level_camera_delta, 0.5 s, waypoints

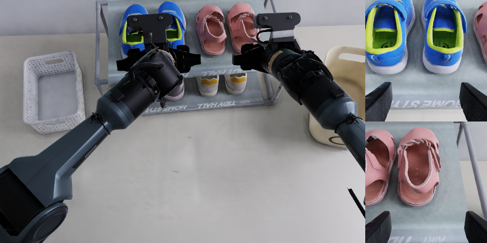R 177 596 456, -7 67 74, 100 2 7, 72. L -51 583 430, -5 72 69, 100 -1 8, 71. Camera 855, 0 90 43, 100 0 0

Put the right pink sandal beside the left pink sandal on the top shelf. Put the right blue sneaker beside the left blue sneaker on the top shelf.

R539473463502509506501 L445481477499495493501
